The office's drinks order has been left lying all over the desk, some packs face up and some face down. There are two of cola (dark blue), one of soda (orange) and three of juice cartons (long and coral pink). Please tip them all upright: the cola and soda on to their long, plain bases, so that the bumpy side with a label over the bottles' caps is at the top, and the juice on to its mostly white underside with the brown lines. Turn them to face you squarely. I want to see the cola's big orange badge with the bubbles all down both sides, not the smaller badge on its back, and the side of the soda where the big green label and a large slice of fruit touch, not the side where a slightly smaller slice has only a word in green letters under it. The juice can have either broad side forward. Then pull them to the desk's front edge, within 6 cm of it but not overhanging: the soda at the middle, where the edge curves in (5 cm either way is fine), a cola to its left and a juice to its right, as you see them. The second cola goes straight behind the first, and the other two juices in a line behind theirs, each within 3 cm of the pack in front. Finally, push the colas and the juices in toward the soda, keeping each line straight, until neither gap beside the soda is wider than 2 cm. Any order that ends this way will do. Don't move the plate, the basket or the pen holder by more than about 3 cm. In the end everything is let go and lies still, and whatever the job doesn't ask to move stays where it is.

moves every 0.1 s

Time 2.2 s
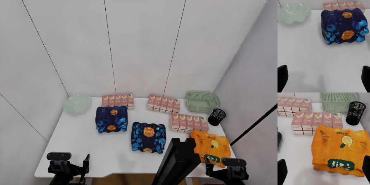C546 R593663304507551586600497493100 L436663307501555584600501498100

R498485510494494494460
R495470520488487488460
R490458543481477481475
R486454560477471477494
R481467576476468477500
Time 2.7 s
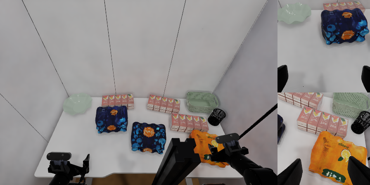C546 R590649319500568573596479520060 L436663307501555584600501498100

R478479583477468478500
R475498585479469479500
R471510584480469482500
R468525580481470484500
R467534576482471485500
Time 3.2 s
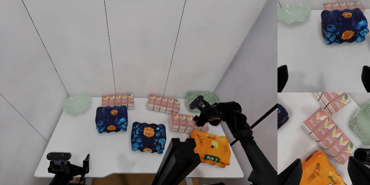C546 R579651356495588546570470565060 L436663307501555584600501498100

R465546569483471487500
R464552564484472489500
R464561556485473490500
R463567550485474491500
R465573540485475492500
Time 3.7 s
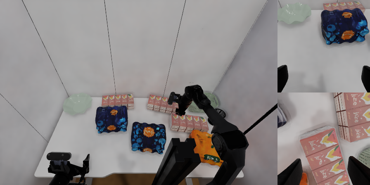C546 R565676383496597523536480591060 L436663307501555584600501498100

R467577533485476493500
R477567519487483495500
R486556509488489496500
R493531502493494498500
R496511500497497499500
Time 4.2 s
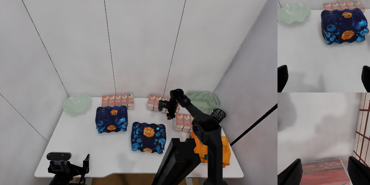C546 R558701390499600507517493598060 L436663307501555584600501498100

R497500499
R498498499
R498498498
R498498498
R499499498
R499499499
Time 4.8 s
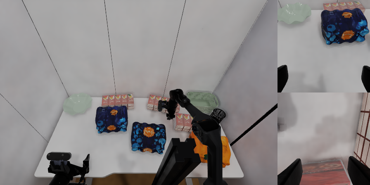C546 R558701390499600507516494598060 L436663307501555584600501498100

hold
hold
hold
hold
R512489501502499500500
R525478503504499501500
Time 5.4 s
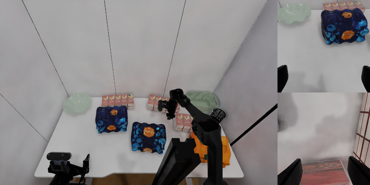C546 R558699390499600508515493599060 L436663307501555584600501498100

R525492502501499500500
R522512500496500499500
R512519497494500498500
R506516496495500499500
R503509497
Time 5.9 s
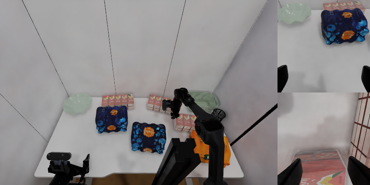C546 R564700390499600506514494599060 L436663307501555584600501498100

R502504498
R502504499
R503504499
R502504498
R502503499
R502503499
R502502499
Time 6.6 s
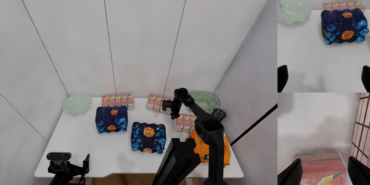C546 R564701390499600505514495599060 L436663307501555584600501498100

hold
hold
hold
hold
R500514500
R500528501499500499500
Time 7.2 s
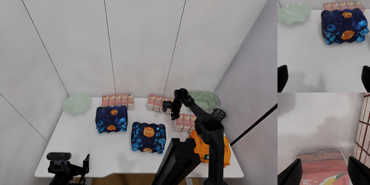C546 R565702389499600504514496599060 L436663307501555584600501498100

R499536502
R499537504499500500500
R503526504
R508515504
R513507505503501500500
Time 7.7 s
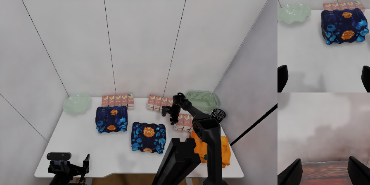C546 R567715388500600500514500599060 L436663307501555584600501498100

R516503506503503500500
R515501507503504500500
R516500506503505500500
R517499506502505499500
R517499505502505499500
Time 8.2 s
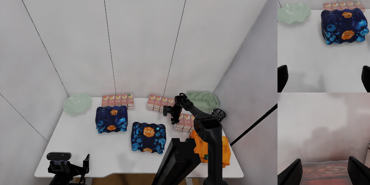C546 R568716390498600503516498599060 L436663307501555584600501498100

R514499504501504499500
R512499504501503499500
R505498504501503498500
R500498505501503498500
R496497506501503498500
R497497505
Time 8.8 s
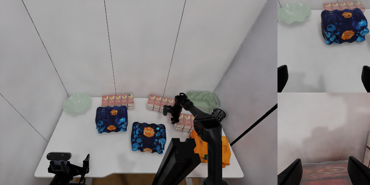C546 R568716391498600503519498598060 L436663307501555584600501498100

R495489504
R491482504
R491484504
R494488504
R498493503
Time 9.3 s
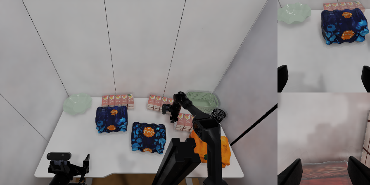C546 R566713391499600502519498598060 L436663307501555584600501498100

R499494504
R499494504
R499494504
R499495503
R499497502
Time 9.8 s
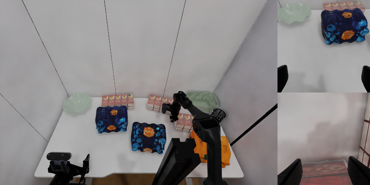C546 R566712392500600503520497598060 L436663307501555584600501498100

R499498501
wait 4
R500480500503501501500 L504483510496502498490
R499460501505501501500 L508466519491503495490
R510439493508509503540 L516450539487505493495
R521427486510516504540 L523445554485505492500
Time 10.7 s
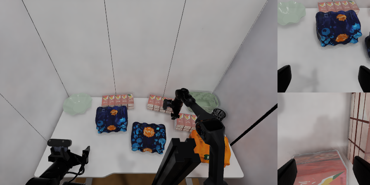C546 R567697391498599511524490597084 L439652315507563577600497494091

R532427474510524505525 L532454567484505493500
R541433465510529506506 L540465573484504494500
R543442456510532508500 L548481574484503495500
R543446450510533508500 L550492574485502498500
R540452444511534510500 L555506569486502499500
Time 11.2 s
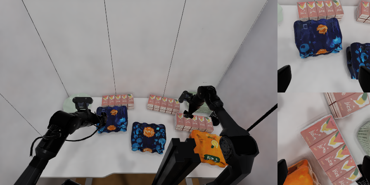C546 R583668375498596528562479576099 L458641346516579559599488489091

R538456440513535510500 L560515565487502500500
R534465433514536512500 L563526559488501501500
R530471430516537512500 L565531554489502501500
R525481426518538514500 L567539546489502502500
R521489424519539515500 L567545540490502503500
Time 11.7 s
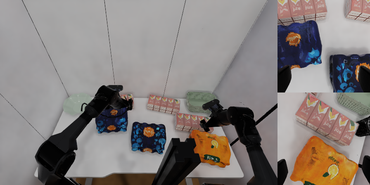C546 R596652343505587548593479529099 L485655370517589543598487488091

R516503423522541516500 L567552531491501503500
R512513423523542518500 L565556525492501504500
R507520440521536516500 L562562517492501504500
R505522456518529513500 L558566512492500505500
R501516479512517509500 L540559506492500505500
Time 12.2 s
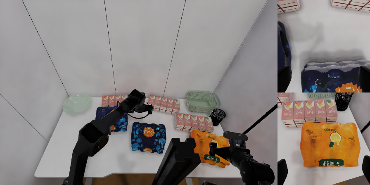C546 R599656315517573566598496478099 L509678378512594532599491487091

R501508494506508505500 L523550502493499506500
R500502503503503502500 L509527501496499504500
R501501505 L504510501
R501501505 L502499500
R500502505 L501497500
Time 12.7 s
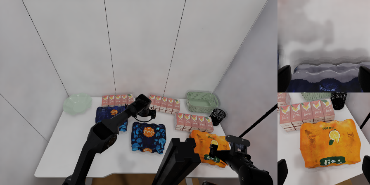C546 R600657313520571568595502470099 L515692379507597525599495488091

R500501504 L501497500
R500501502 L501497500
L501498500
hold
hold
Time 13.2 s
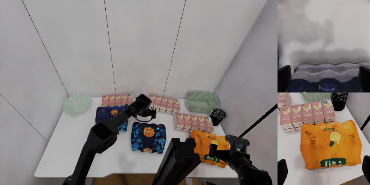C546 R600658314520570569596502470099 L515691379507596526599496488091

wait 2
L502514502
L504529504499500501500
L504530504
L504535504
L504536504499500501500
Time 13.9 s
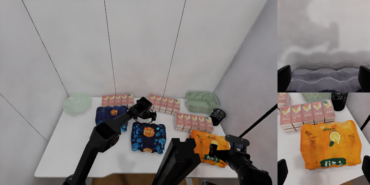C546 R600658314520570569596502470099 L516700380506597525599497489091

L504538503
L502539500
L498527484497497499500
L495514470495493498500
L494510468493494499500
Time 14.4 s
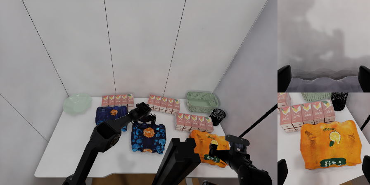C546 R600658314520570568595502470099 L516707379508596528599494491091

L491516458488489500500
L491524449483486499500
L491527451482486499500
L491530453480485500500
L492532454479483500500
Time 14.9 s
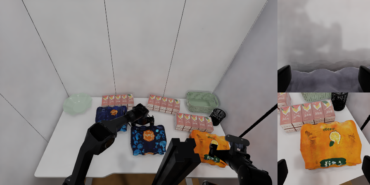C546 R600658314520570568596502470099 L513705372509597523599490504091

L494531455480485501500
L497529458482486502500
L499528463484490502500
L500528467485494502500
L499525477486496502500
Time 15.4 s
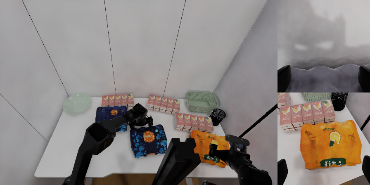C546 R600658314520570568596502470099 L511705369508598518598489515091

L497523485487497502500
L496521490488497503500
L496519494489497502500
L496517494491498502500
L496507495492499501500
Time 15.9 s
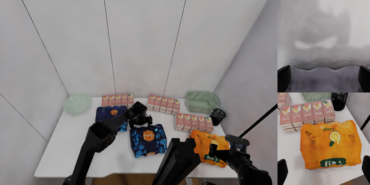C546 R600658314520570568596502470099 L510707371507599512598491517091

L496498497493499501500
L496498496494499501500
L497499497496499501500
L498502497
L499503496
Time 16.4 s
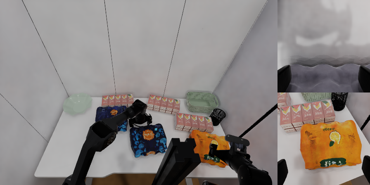C546 R600658314520570568596502470099 L509706371506599509598493519091

L499504495
L499504495
L499504496
L499503496
L499503496
L499503496
L499503497
L499503497
L499502497
L499502497
L499502498
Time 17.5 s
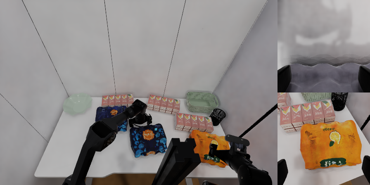C546 R600658314520570568596502470099 L509706371506600507598493519091

L500502498
L500502498
L500502499
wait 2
L500482501503500498500
L501461503506501495500
L494446497508514492469
